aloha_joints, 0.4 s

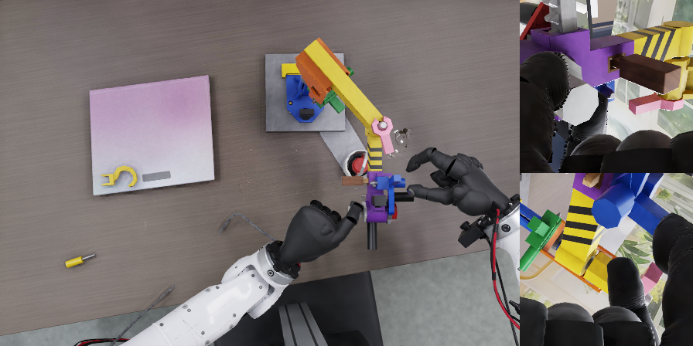R joints -5 5 -38 -122 29 -21 -22, 370 -203 276, 16 99 5, -95 15 27, 21, tips 13 -126 194, 15 -160 189, -2 -123 118, 10 -123 107, 23 -120 99. L joints 68 -60 -10 -90 55 11 56, 326 -113 216, 13 -96 -23, 68 -9 73, 17, tips -17 127 194, -18 153 192, -27 122 116, -12 121 111, 6 120 104. Camera 347 50 1167, 8 -1 -100, -16 -99 0
[1.187, -1.048, -0.169, -1.571, 0.963, 0.189, 0.985, 0.19, -0.017, 0.127, 0.194, -0.018, 0.153, 0.192, -0.027, 0.122, 0.116, -0.012, 0.121, 0.111, 0.006, 0.120, 0.104, -0.082, 0.085, -0.671, -2.137, 0.500, -0.359, -0.389, 0.23, 0.013, -0.126, 0.194, 0.015, -0.160, 0.189, -0.002, -0.123, 0.118, 0.010, -0.123, 0.107, 0.023, -0.120, 0.099]

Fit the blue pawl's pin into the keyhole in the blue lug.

[1.171, -1.007, -0.169, -1.574, 0.958, 0.122, 1.006, 0.00, -0.018, 0.127, 0.194, -0.019, 0.154, 0.193, -0.027, 0.122, 0.116, -0.012, 0.121, 0.111, 0.006, 0.120, 0.104, -0.016, 0.103, -0.571, -2.079, 0.604, -0.332, -0.109, 0.40, 0.007, -0.119, 0.197, 0.011, -0.167, 0.193, -0.003, -0.123, 0.118, 0.010, -0.123, 0.107, 0.024, -0.120, 0.099]
